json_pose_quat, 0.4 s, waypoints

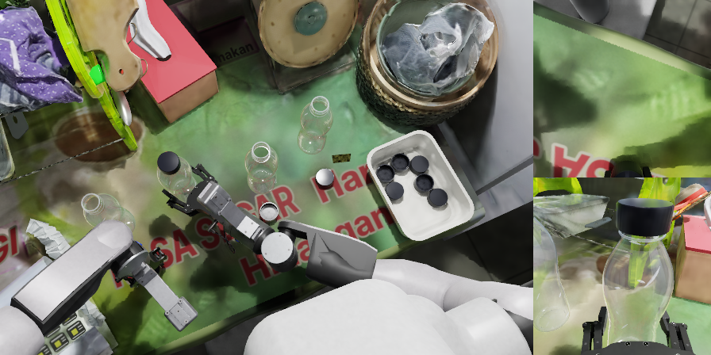R 450 105 86, 85 49 -21, 50 -87 0, 61. L 314 228 26, -1 1 -100, -35 94 1, 39. Camera 113 58 1104, 26 -11 -96, -39 -92 0
{"right": {"position": [0.450, 0.105, 0.086], "rotation": [0.161, -0.752, -0.202, -0.607], "gripper": 0.061}, "left": {"position": [0.314, 0.228, 0.026], "rotation": [0.004, 0.180, -0.984, -0.004], "gripper": 0.039}}

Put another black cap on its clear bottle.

{"right": {"gripper": 0.020}, "left": {"position": [0.346, 0.213, 0.162], "rotation": [-0.027, 0.379, -0.925, 0.012], "gripper": 0.000}}
